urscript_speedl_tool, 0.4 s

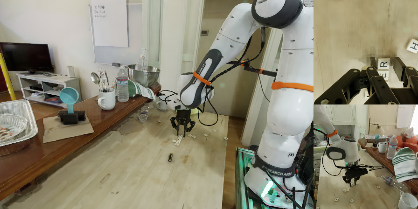R 159 509 799, 0 100 0, 92 0 -39, 34. Camera 525, 2 39 92, 100 -4 0

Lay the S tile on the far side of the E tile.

speedl(in_tool([0.002, 0.005, -0.030, 0.00, 0.00, 0.01]), a=5)
rq_move(145)
